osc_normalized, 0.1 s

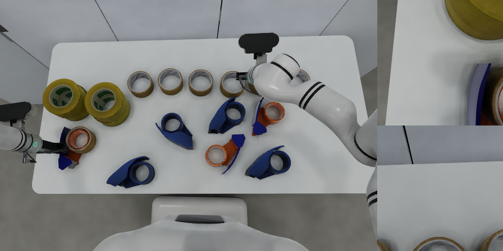R 524 -149 93, 43 -1 -90, 0 -100 1, 15. L 271 489 54, 0 0 -100, 15 -99 0, 15. Camera 159 17 849, 24 4 -97, 1 -100 -4

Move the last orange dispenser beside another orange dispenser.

[0.000, 0.000, 0.000, 0.000, 0.000, 0.000, 0.51, -0.001, 0.003, -0.003, -0.003, 0.007, 0.002, 1.00]
